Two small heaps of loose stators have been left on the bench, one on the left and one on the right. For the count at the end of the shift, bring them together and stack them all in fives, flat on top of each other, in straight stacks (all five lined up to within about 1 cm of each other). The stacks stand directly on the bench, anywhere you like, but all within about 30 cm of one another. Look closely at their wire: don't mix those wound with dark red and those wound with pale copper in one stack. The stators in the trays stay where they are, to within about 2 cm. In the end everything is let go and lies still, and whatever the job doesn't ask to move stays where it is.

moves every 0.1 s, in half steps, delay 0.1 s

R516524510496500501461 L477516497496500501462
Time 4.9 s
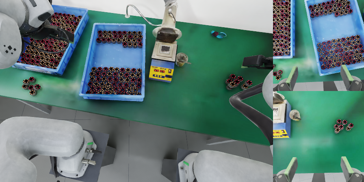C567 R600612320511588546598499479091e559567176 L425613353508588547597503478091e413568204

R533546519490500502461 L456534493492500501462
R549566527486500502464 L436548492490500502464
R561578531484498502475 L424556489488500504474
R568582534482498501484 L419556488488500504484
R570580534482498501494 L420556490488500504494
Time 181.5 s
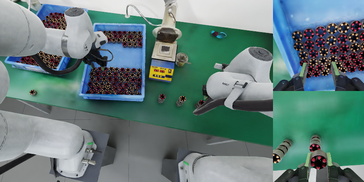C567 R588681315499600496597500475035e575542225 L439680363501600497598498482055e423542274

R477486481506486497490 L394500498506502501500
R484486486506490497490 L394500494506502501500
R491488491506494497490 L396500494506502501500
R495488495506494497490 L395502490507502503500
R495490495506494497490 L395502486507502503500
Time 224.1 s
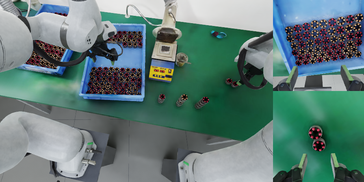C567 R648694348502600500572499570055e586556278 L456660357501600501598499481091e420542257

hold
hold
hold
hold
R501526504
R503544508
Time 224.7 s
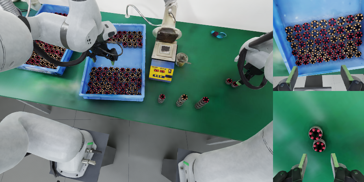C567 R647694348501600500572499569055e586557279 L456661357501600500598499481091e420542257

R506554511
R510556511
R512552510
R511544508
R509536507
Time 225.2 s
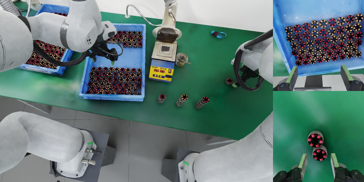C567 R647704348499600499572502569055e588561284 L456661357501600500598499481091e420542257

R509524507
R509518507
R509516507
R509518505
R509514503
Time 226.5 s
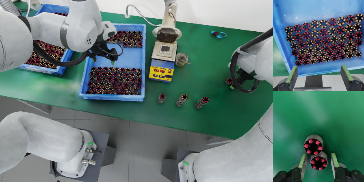C567 R647709349499600499572501569055e589564287 L456661357501600500598499481091e420542257

hold
R499500496
R497500496
R495498497
R496498499
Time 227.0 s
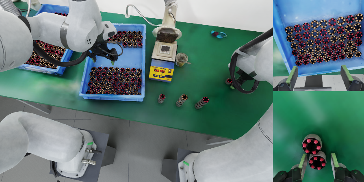C567 R648709349501600500572500569055e589564287 L456661357501600500598499481091e420542257

R498496498
R498496498
R498496498
R498496498
R498496498
R498496498
R498496498
R498496498
R498496498
R498496498
R498496498
R498496500
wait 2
R500500500500500500460
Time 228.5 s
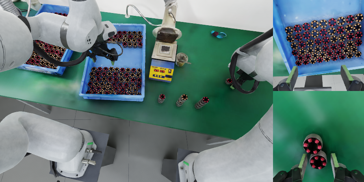C567 R648708348501600500572499569055e589563286 L456661357501600500598499481091e420542257

R500502500500500500460
R500502500500500500460
R500502500500500500460
R500500500500500500466
R500500500500500500466
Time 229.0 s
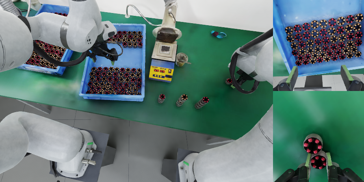C567 R648709348501600500572499569034e589563286 L456661357501600500598499481091e420542257

R500500500500500500466
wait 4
R500476500
R500450500
R485420496
R472396488
R444406476496510501490
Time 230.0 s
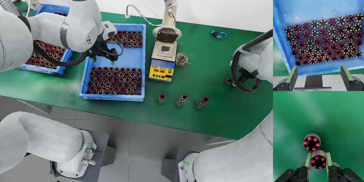C567 R647701350501600502572498570034e587560282 L456661357501600500598499481091e420542257

R421424470494518501490
R407446464494522501490
R403462460494524499490
R405466460494524499490
R411466461496526499490
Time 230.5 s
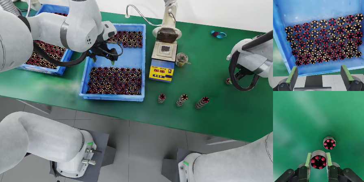C567 R631691347500600501579499562034e582551270 L456661357501600500598499481091e420542257

R416464464496526499490
R416462466497526496490
R418462468497526496490
R416460468497526496490
R417460470500526498490
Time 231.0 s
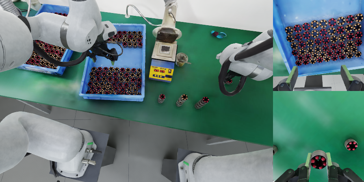C567 R613686342500600500586500550034e578546259 L456661357501600500598499481091e420542257

R417460470500526498490
R415460471498526498490
R414460469498526498490
R415462471497526496490
R417460470497526496490
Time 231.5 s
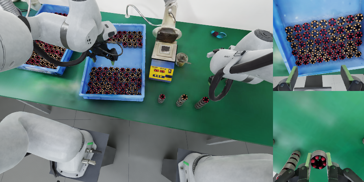C567 R596681338499600501593500538034e577543247 L456661357501600500598499481091e420542257

R417460470497528496490
R419460470495528497490
R419462470495528497490
R419462472497526496490
R421464474497526496490
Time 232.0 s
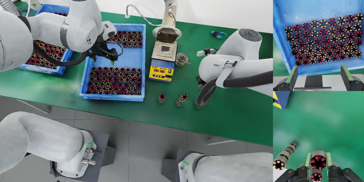C567 R580676334499600501597501525034e576542238 L456661357501600500598499481091e420542257

R419470472497526494490
R417476472497528494490
R415480473495528497490
R413486473495528497490
R411488475496528499490
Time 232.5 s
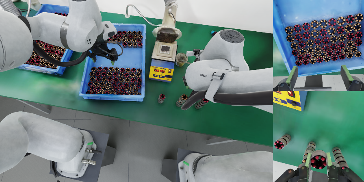C567 R562673330500600501599500510034e574542231 L456661357501600500598499481091e420542257

R409490475496528499490
R407494476496528499490
R407498476496530499490
R412500477496528501490
R435500484496522501490
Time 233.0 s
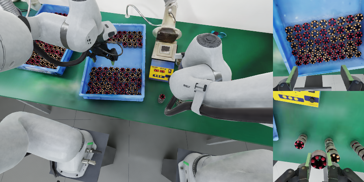C567 R545673325501600501600499496034e572542229 L456661357501600500598499481091e420542257

R448508488496520501490
R456514493498518500490
R459520496498518500490
R459522498498516500490
R464522501498514500490
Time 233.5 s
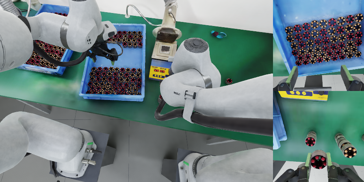C567 R538675322501600501599499489034e571542230 L456661357501600500598499481091e420542257

R468520503496514501490
R470518505496512501490
R470516505498512500490
R471516507498510500490
R471514507498510500490
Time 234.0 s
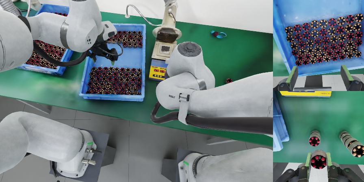C567 R534677321501600500599499485034e570542232 L456661357501600500598499481091e420542257

R477512506498510500490
R481508507498508500490
R483506509498508500490
R485504508498506500490
R485504508498506500490
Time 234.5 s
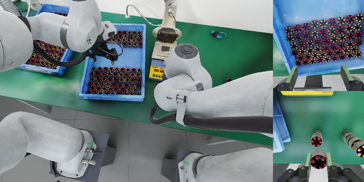C567 R533678321501600501599499484034e569542233 L456661357501600500598499481091e420542257

R485504508496506501490
R485504508496506501490
R485504508496506501490
R485502508498506500490
R485502508498506500490
R487502510
R487500510
R489500510
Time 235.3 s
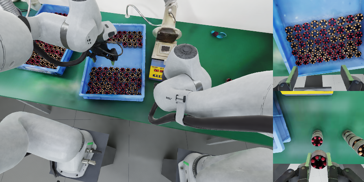C567 R533679321501600500598499483034e569542233 L456661357501600500598499481091e420542257

R489500510
R489500510
R490500512
R489500510
R489500510
R491500507
R493500507
R493500507
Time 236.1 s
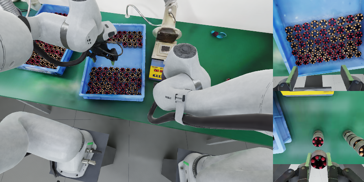C567 R532679322501600500598499482034e569542234 L456661357501600500598499481091e420542257

R493500507
R495500505
R494500503
R496500503
R496500503
R496520511
R495536519
R495544521
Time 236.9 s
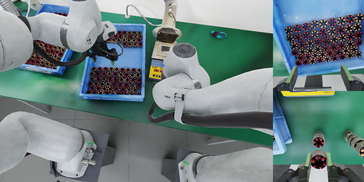C567 R531680322501600500598500481034e568542236 L456661357501600500598499481091e420542257

R497548519
R498544516
R500536514
R502530512
R503520510
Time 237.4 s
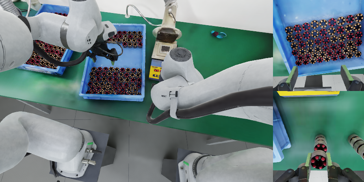C567 R530687323500600499598500481034e565542244 L456661357501600500598499481091e420542257

R505518509
R505516509
R505516509
R507512507
R507508505
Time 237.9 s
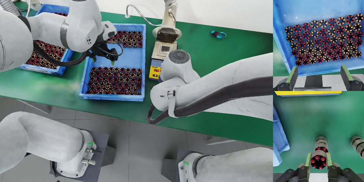C567 R530690324500600499598500481034e564543247 L456661357501600500598499481091e420542257

R509504503
R508502501
R509502503
R509502503
R509502503
R509502503
R509502503
R509502503
R509502503
R508502501
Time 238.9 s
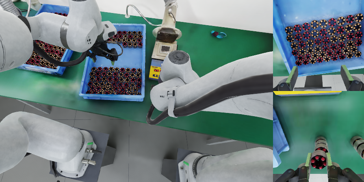C567 R530691324500600499598500481034e564543248 L456661357501600500598499481091e420542257

R508500501
R506500501
R504500499
hold
hold
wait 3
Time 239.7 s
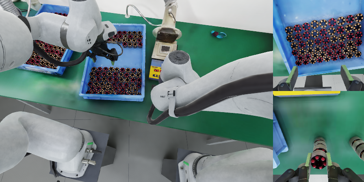C567 R531691324501600499598499481034e564543248 L456661357501600500598499481091e420542257

R502500500500500500528
R502500500500500500528
R502498500500500500528
R502498500500500500520
R502498500500500500511
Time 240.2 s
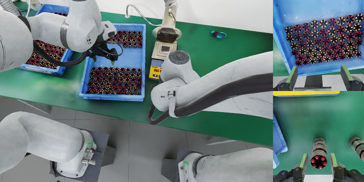C567 R531691324501600499598499481060e564543248 L456661357501600500598499481091e420542257

hold
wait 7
R500474498
R500448500
R512416502
R525390504
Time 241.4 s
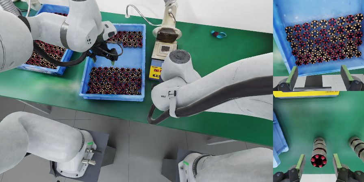C567 R532688324501600500598499480062e566543244 L456661357501600500598499481091e420542257

R548396511498498500493
R567414514498498500493
R573438513498496500495
R581462516
R584478518
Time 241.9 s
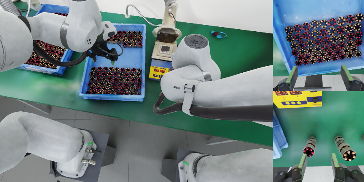C567 R543673328501600501598499479055e571542233 L456661357501600500598499481091e420542257

R582488518
R584494520
R584494522
R580494522
R581498526
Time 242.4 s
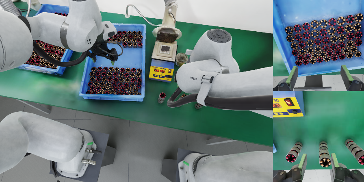C567 R560672331501600501598499479055e573542232 L456661357501600500598499481091e420542257

R583504528
R579510528494496501500
R582518532494496501500
R584524534496496501500
R582528536
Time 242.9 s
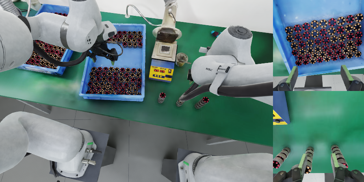C567 R576673334500600500598500479055e575542235 L456661357501600500598499481091e420542257

R585532540
R585534542
R581532542
R583534542
R586534544
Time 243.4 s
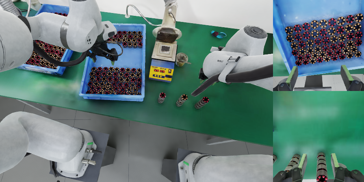C567 R592678338501600500598499480055e576542243 L456661357501600500598499481091e420542257

R581534542
R582534544
R582536546
R578536547
R580536546
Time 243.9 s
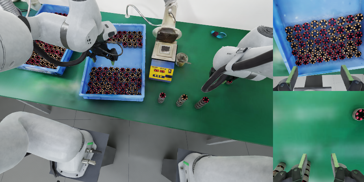C567 R606681342502600500598498480055e577544252 L456661357501600500598499481091e420542257

R582538548
R580538546
R582540548
R582540548
R576540547
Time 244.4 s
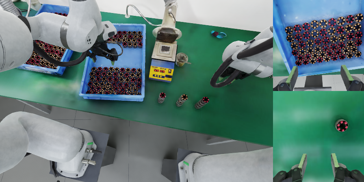C567 R623686346501600499598498480055e580548264 L456661357501600500598499481091e420542257

R555534542
R544532538
R536528537
R531526534
R529524532
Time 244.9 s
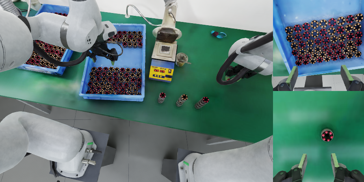C567 R634690350502600499598498480055e583552271 L456661357501600500598499481091e420542257

R523522529
R516520528
R512520526
R510520527
R508520527
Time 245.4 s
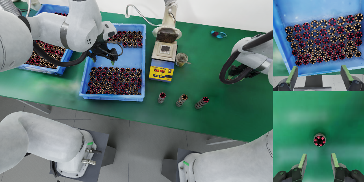C567 R639692351503600499598497480055e584554275 L456661357501600500598499481091e420542257

R506518525
R500516524
R495514521
R491512520
R489512520501498506500
